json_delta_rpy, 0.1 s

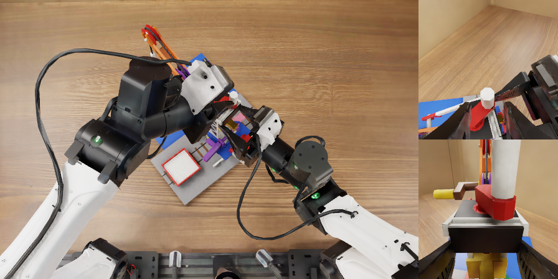R 290 -21 221, 69 73 -6, 73 -69 0, 54. L 293 2 315, 46 -74 -49, -85 -53 0, 27. Camera 29 21 890, 31 1 -95, -1 -100 -1

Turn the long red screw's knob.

{"right": {"grip": 0.54}, "left": {"position": {"x": 1.9, "y": -3.7, "z": -0.5}, "rotation": {"roll": -0.2, "pitch": -0.5, "yaw": -0.1}}}
